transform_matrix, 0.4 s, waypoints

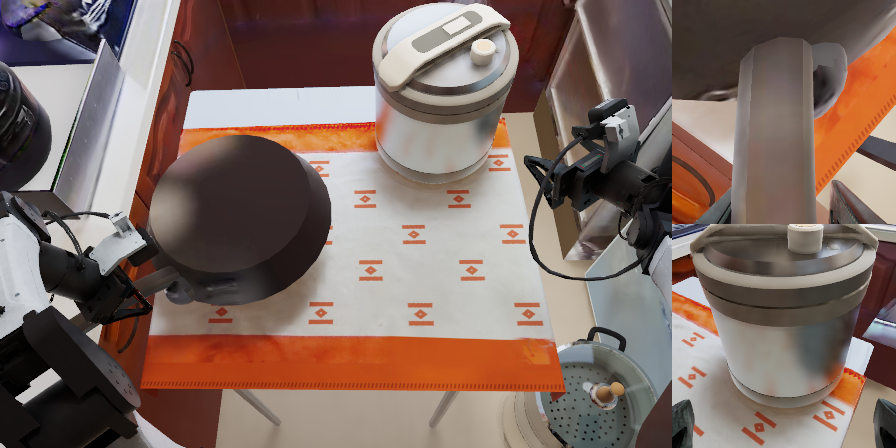R 457 -242 241, 79 54 -30, 56 -83 -1, 89. L 271 375 142, 7 -37 -93, -70 -68 22, 40. Camera -1 19 852, 49 7 -87, 2 -100 -7
right matrix: 0.254 0.564 0.786 0.457 0.157 -0.826 0.542 -0.242 0.954 -0.014 -0.298 0.241; gripper: 0.089
left matrix: 0.713 -0.697 0.073 0.271 -0.629 -0.683 -0.371 0.375 0.308 0.219 -0.926 0.142; gripper: 0.040

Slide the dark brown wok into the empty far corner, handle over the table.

right matrix: 0.252 0.566 0.785 0.457 0.157 -0.824 0.544 -0.242 0.955 -0.014 -0.297 0.240; gripper: 0.088
left matrix: 0.819 -0.567 0.085 0.255 -0.472 -0.752 -0.459 0.344 0.324 0.336 -0.884 0.147
